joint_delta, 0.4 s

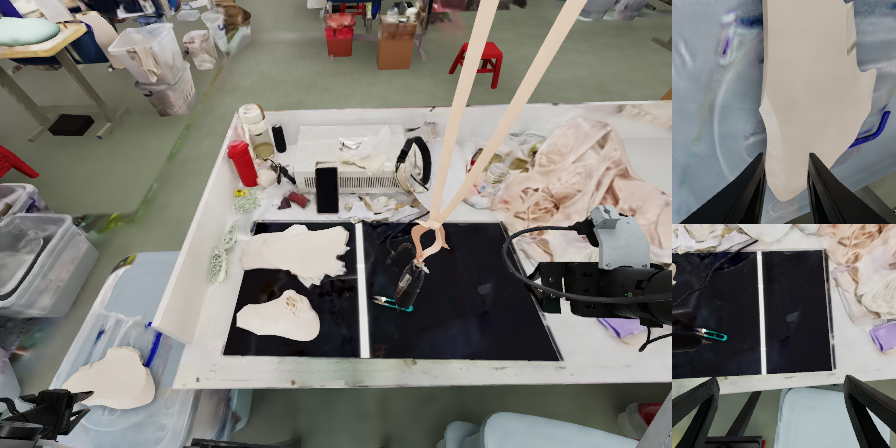R joints -39 89 111 -87 -18 -37, 278 -351 321, 50 -1 -87, 2 -100 2, 98. L joints 87 139 95 -46 22 -3, 85 623 -61, 38 -2 -93, 93 1 37, 35. Camera 82 -24 716, 60 6 -80, 7 -100 -3

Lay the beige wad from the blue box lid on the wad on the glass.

L501518495525500503501
